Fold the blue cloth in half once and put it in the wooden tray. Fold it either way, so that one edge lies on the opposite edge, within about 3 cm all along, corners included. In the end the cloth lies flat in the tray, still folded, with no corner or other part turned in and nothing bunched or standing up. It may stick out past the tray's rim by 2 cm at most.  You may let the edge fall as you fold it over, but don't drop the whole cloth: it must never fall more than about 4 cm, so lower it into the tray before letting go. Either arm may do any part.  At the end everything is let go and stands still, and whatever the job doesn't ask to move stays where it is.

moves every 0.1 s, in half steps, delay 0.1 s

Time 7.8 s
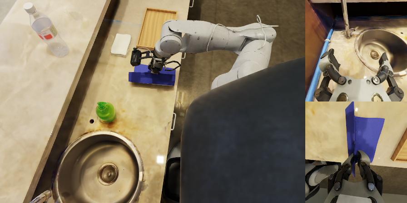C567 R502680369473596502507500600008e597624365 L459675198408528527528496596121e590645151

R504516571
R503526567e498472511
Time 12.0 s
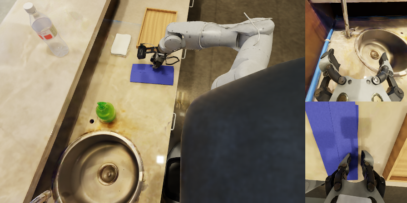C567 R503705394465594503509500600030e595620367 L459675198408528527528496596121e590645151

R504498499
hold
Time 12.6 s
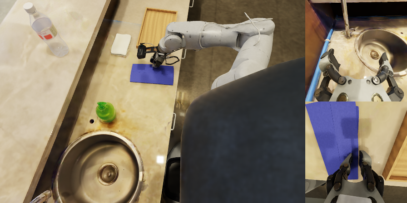C567 R503704394465594503509500600014e595620367 L459675198408528527528496596121e590645151

R504504499500500498491
R504470491500500500491
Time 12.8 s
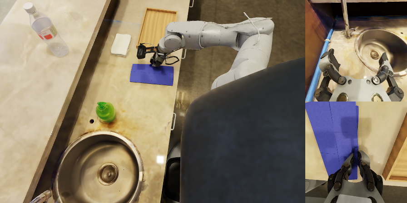C567 R503704394465594503509500600009e595620367 L459675198408528527528496596121e590645151

R502436483500500500491
R495410468
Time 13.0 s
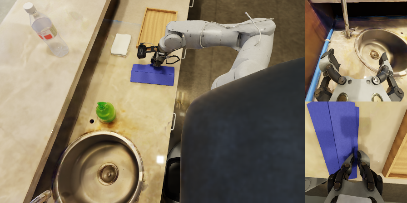C567 R504701393466594503509500600009e596620366 L459675198408528527528496596121e590645151

R492402457
R491398451
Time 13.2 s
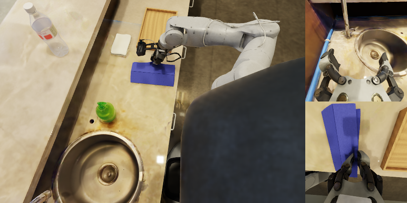C567 R503692390467594503509500600009e599620365 L459675198408528527528496596121e590645151

R492396455
R492392473
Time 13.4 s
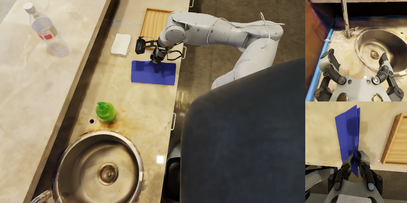C567 R503682385467594503509500600009e600621364 L459675198408528527528496596121e590645151

R492390492
R492432502
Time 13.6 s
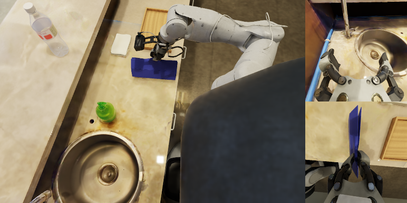C567 R503672382467594502509501600009e600621364 L459675198408528527528496596121e590645151

R492474502
R498496498
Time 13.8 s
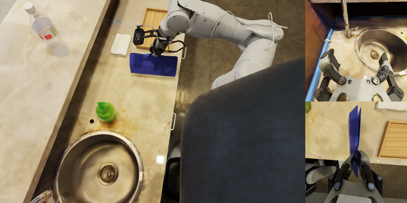C567 R503666383466594503509500600009e600621364 L459675198408528527528496596121e590645151

R498498498
R498498498
R498498498
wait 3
R499498513500516500492
R497498525500532500492
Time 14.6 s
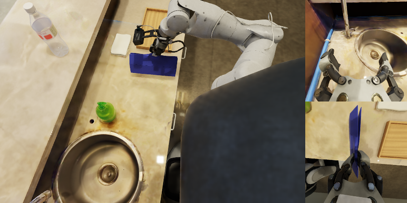C567 R503666383466594504511500599009e599621364 L459675198408528527528496596121e590645151

R498500537500536500492
R498502546500536498492
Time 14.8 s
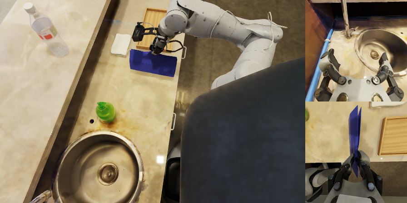C567 R502666386466594508523500597009e599620365 L459675198408528527528496596121e590645151

R498502556500538498492
R497502562500538500492
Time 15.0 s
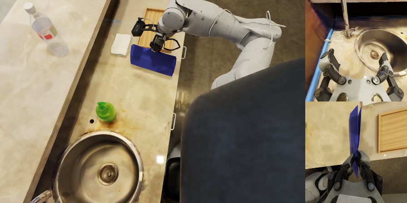C567 R502666391468594512536501593009e597620366 L459675198408528527528496596121e590645151

R497502570500538500492
R496502575502536500492
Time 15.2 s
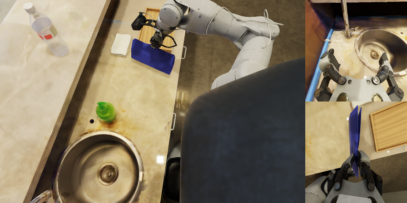C567 R502666397470594516549501587009e595619367 L459675198408528527528496596121e590645151

R496500548502522500492
R498502546500520500492
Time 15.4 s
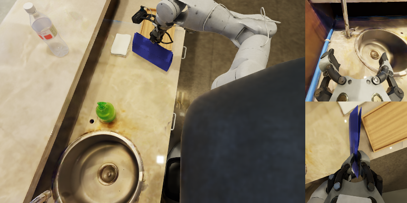C567 R502666403472594520558500581009e593618368 L459675198408528527528496596121e590645151

R497502562500528500492
R498502554500524500492
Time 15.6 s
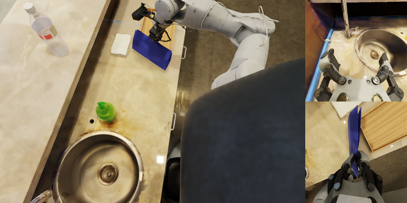C567 R502666408474594521565501576009e592618369 L459675198408528527528496596121e590645151

R497500552500522500492
R498502564500528500492
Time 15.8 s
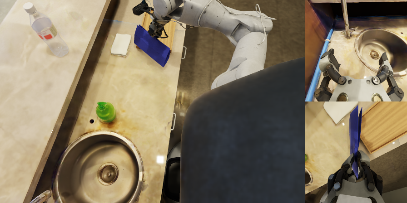C567 R501666413475594524571501571009e589617371 L459675198408528527528496596121e590645151

R498502556502524500492
R496502556502524498492
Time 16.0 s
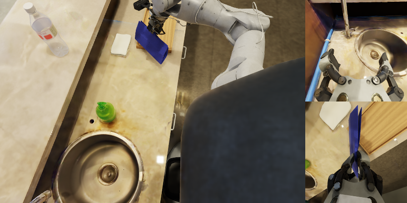C567 R501667420478594526577501563009e586616372 L459675198408528527528496596121e590645151

R496502566500530498492
R498500556500524500492
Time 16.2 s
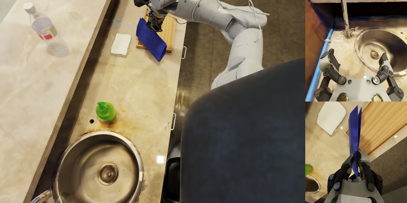C567 R501667425481594528583500556009e583614373 L459675198408528527528496596121e590645151

R498500554502524500492
R498502566500530500492
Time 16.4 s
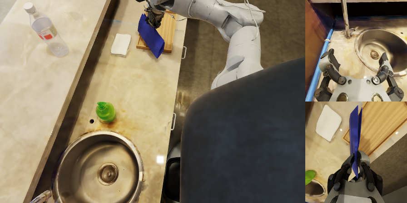C567 R501667431483594529587501548009e580612375 L459675198408528527528496596121e590645151

R498500554500522498492
R498498554502526498492
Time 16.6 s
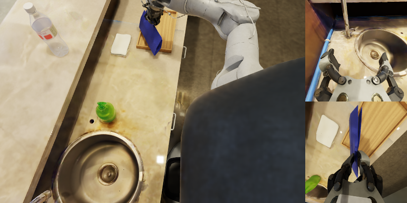C567 R501667437486594530592501540009e576610376 L459675198408528527528496596121e590645151

R496500564502534500492
R500500547502522500492
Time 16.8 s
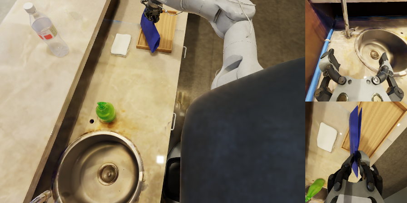C567 R500667442489594531595501530009e571608377 L459675198408528527528496596121e590645151

R501500543502522498492
R502502553500532498492
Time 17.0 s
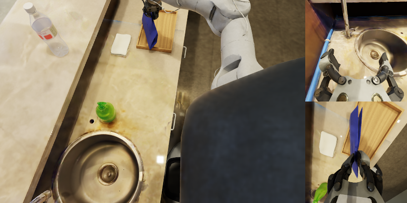C567 R500667447491594532597502522009e566605377 L459675198408528527528496596121e590645151

R502500563503538495492
R502500555503538495492
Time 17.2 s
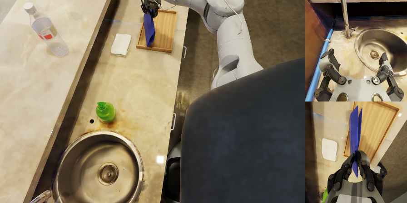C567 R500667452495594533599502510008e560603377 L459675198408528527528496596121e590645151

R501502543501538496492
R504502536501538496492
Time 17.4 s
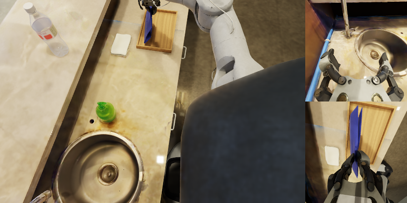C567 R500667457499595533600502496008e550601376 L459675198408528527528496596121e590645151

R507530521503522495492
R508560507503506495492
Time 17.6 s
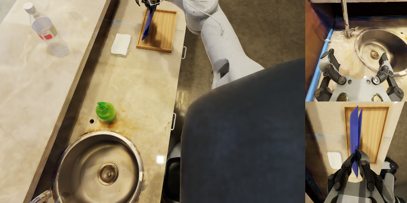C567 R500668460504594533599502485008e541601375 L459675198408528527528496596121e590645151

R512554499
R528550498
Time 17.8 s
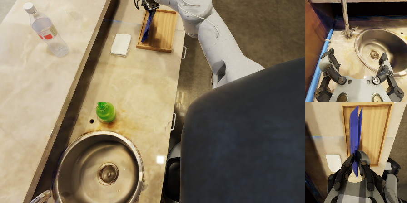C567 R500674460505594533599501484008e540604374 L459675198408528527528496596121e590645151

R542556495
R554564492
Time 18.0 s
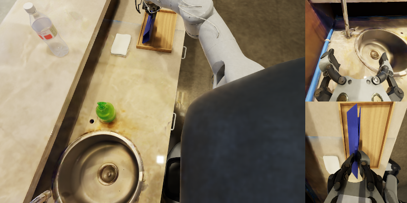C567 R502678460505594534599501484008e542605375 L459675198408528527528496596121e590645151

R558560493e554498511
R559556491e549496510
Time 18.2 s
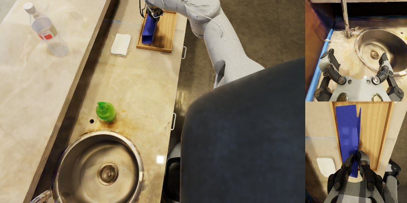C567 R506684459505594533599501484008e548606376 L459675198408528527528496596121e590645151

R560546495
R544534494
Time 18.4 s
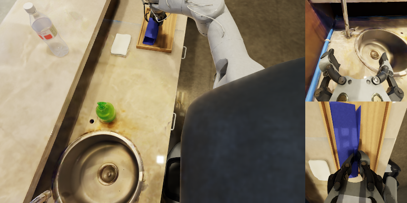C567 R512690458505594534599500484008e553606377 L459675198408528527528496596121e590645151

R538526496
R536524496
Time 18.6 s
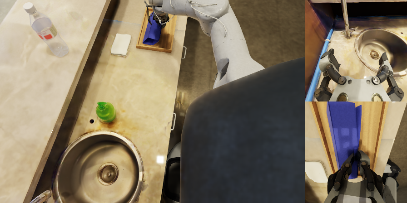C567 R515692457505594533599500484008e556606377 L459675198408528527528496596121e590645151

R534522496
R528518496
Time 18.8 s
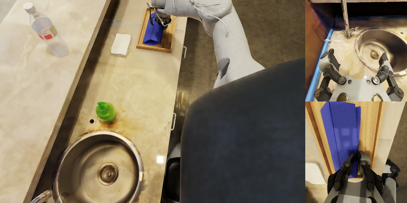C567 R518695457505594533599500483008e559607377 L459675198408528527528496596121e590645151

R522514497
R518512498
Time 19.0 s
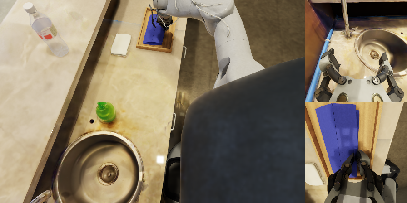C567 R520696457505594533599500483008e560607377 L459675198408528527528496596121e590645151

R518510500
R516508500
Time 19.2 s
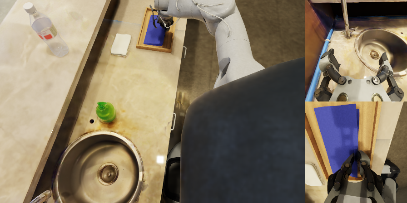C567 R521697456505594533599501483008e561607377 L459675198408528527528496596121e590645151

R516508500
R514508499
